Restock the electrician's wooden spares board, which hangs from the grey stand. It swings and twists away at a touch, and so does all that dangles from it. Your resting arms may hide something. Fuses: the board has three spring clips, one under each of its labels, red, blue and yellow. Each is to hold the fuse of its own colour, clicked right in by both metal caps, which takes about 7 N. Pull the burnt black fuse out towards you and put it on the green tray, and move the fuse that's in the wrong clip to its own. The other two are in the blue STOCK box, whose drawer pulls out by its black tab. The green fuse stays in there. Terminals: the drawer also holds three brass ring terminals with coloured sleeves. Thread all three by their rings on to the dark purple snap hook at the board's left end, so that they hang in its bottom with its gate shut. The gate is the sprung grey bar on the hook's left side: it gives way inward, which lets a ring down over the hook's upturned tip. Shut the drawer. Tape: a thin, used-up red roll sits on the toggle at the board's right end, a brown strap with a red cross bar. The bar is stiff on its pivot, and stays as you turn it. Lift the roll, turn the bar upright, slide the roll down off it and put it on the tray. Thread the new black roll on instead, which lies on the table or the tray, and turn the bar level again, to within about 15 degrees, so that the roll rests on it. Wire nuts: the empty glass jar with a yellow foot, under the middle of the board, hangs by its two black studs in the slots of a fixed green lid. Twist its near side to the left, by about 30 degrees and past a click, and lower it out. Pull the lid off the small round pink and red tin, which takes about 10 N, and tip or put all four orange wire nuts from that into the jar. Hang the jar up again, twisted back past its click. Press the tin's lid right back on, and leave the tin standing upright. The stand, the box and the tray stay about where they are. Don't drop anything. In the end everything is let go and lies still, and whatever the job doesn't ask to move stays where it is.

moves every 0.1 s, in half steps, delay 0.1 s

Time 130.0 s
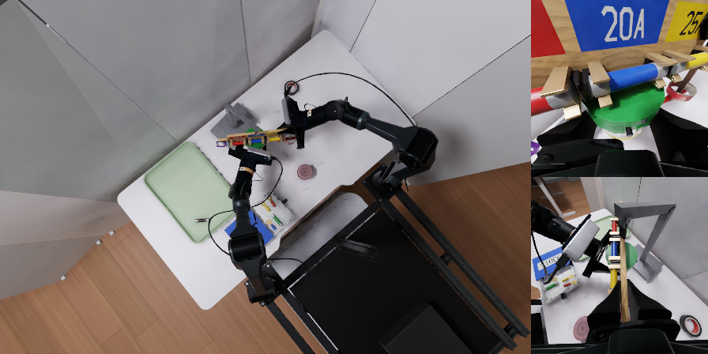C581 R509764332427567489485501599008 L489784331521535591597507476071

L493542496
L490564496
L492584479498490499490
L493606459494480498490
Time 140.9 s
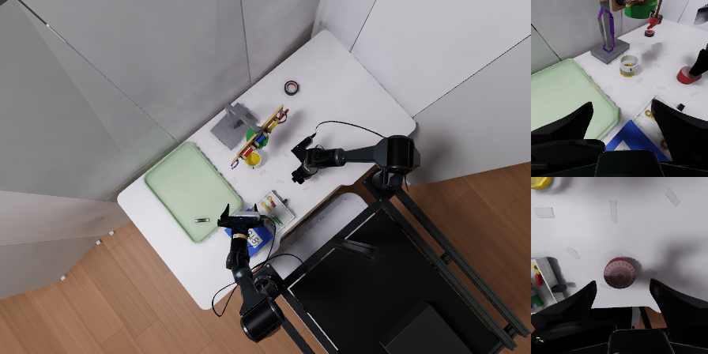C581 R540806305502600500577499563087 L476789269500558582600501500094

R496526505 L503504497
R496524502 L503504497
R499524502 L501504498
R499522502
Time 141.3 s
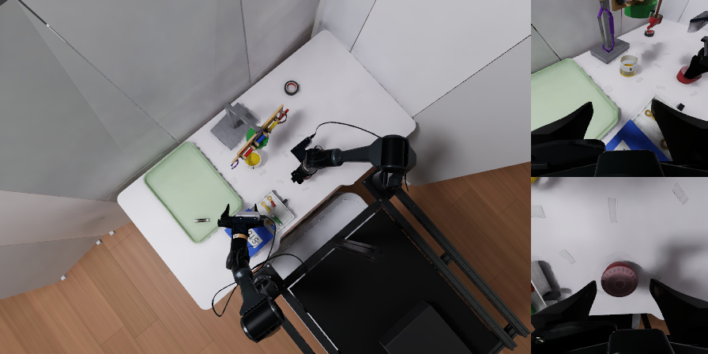C581 R540810305502600500577499564087 L477790269500558582600501500094

R499520502502500501500
R499514502
R494502498
R491494492499498504500
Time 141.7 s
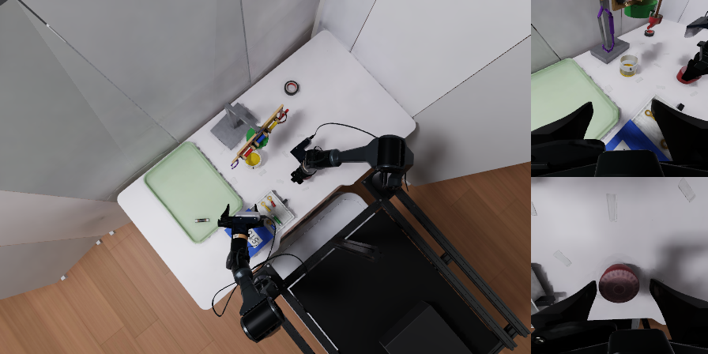C581 R540813305502600500577499564087 L477790269500558582600501500094

R492492493
R491494495
R491494495
R493494496
R493494496
R491494495
R491494495
R491494495
R493494496
R493494496
R493494496
R493494496
R493494496
R493494496
R493494496
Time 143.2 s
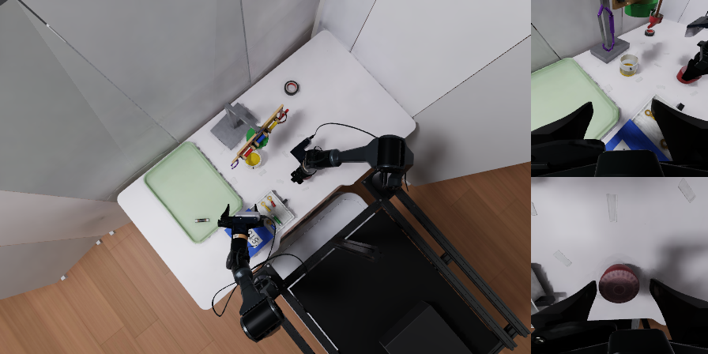C581 R540813305501600500577499564087 L477790269500558581600500500094

R495496496
R496496499
R496496499
R496498499
R496498499
R496498499
R496498499500500500460
R496498499500500500460
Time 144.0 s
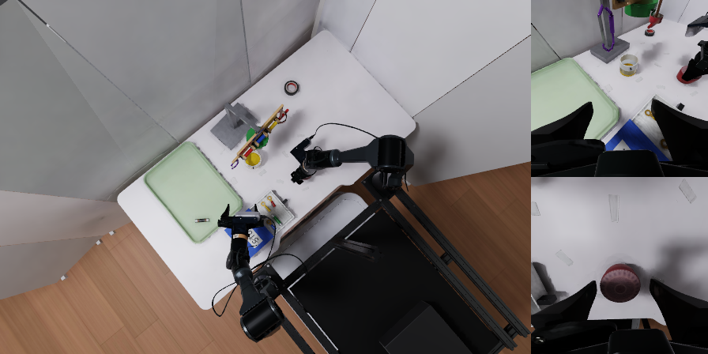C581 R540812305501600500577499564079 L477790269500558581600500500094

R497498500500500500460
R498498499500502500460
R498498499500502500460
R498500499500502500460
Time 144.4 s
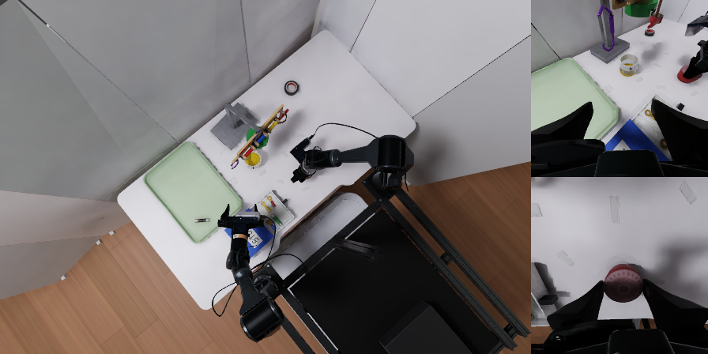C581 R539812305500600500577500564062 L477790269500558581600500500094

R498500499
R500498500
R498498499 L523490520508504497500
L544482538515508495500
L560476553519512493500
L545478542517510496500
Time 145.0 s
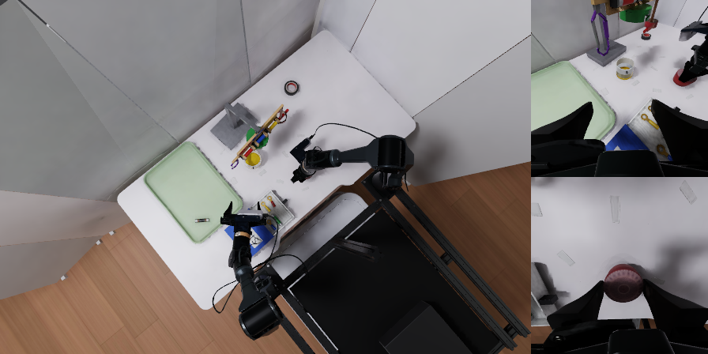C581 R539812305500600500577500564062 L482789273504554584600498497094

R495472496496500502490 L549478541517508496500
R490444494493502505490 L558474546518506495500
R485426492490502505490 L567472548521508494500
R479434487485500505490 L571474546521504497500
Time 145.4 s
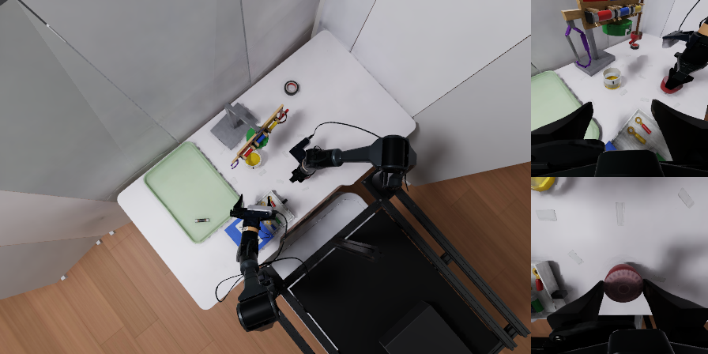C581 R537807304497600498577503564062 L490787278509549587600495492094

R473448479478500507490 L577476543521504500500
R470460476474502509490 L575478539520502502500
R469466475472502508490 L574484528517498507500
R469470475472502508490 L575490518516496512500
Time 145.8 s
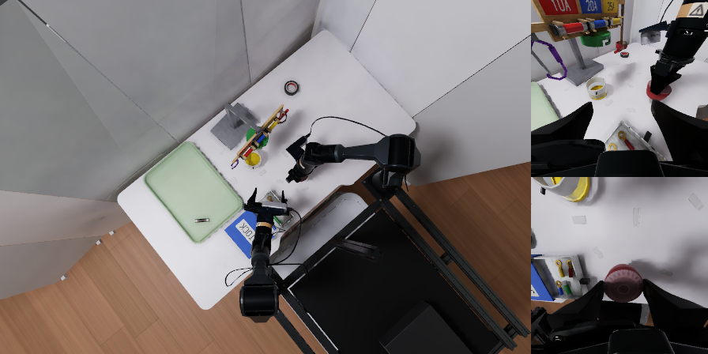C581 R531798300492599486577515562062 L504786283512542590599496489094

R472476478476500506490 L567492511515494513500
R480488483482500503490 L550492509512494511500
R483490483482500503490 L537492503509494511500
R483488486483500501490 L530494497508496512500
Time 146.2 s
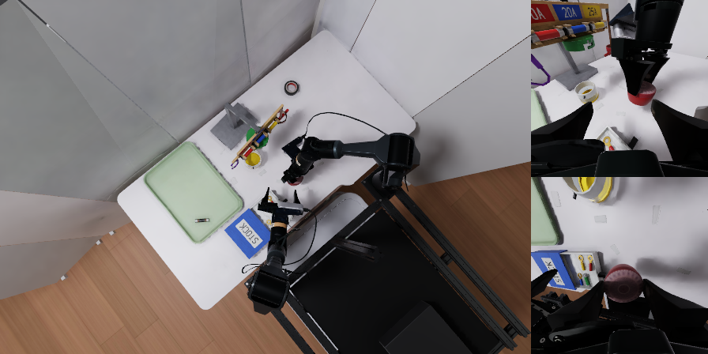C581 R526794296486595474576528558062 L515788283507538592599504491094

R484488488485500502490 L527496494507496514500
R487490491486500501490 L524494494506496511500
R491494492489500501490 L520494496506496508500
R492494493490500499490 L518492497505498507500
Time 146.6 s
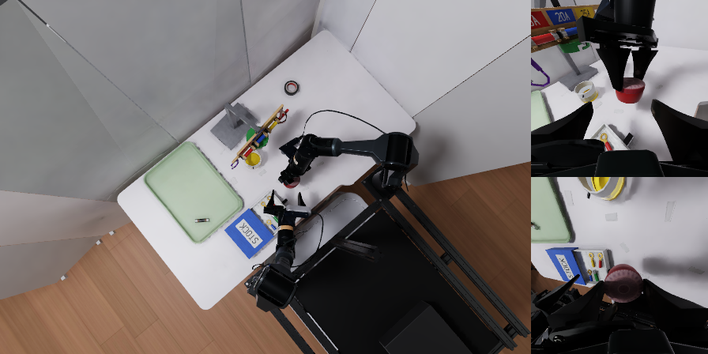C581 R523791294483593467576534556062 L518789281502538593599513493094

R494496495490500499490 L518492500506498505500
R494496495492500501490 L520492499506498505500
R497500497493500499490 L516492503506498502500
R501502498 L510490504
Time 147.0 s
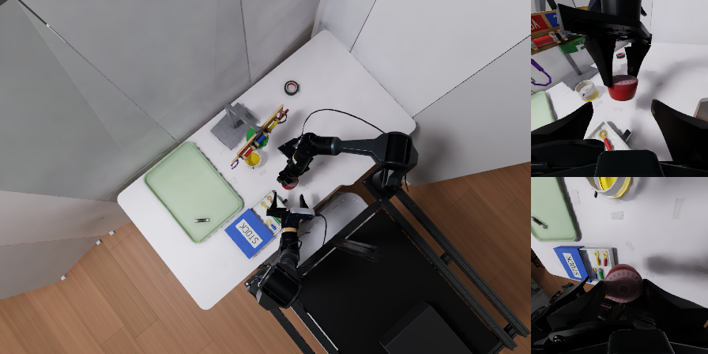C581 R521789293481591464575537554062 L520790280500538593598516494094

R504502501498500499490 L506490505503500497500
R504504501 L506490505
R504504501 L506490505
R504504501 L507490504
R506504502 L509490505
R506504502 L507490504
R504504501 L506490505
R504504501 L506490505
R504504501 L506490505
R504504501 L509490505
R504504501 L509490505
R504504501 L507490504
R504504501 L506490505
R504504501 L506492505
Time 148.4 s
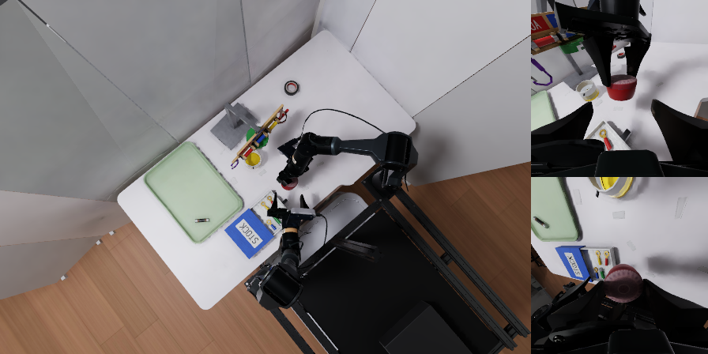C581 R521789293481591463575538554062 L520790279499538593598517494094

L506492505
L506492505
L506492505
L507492504
L507492504
L506492505
L506492505
L506492505
L506492505
L506492505
L506494502
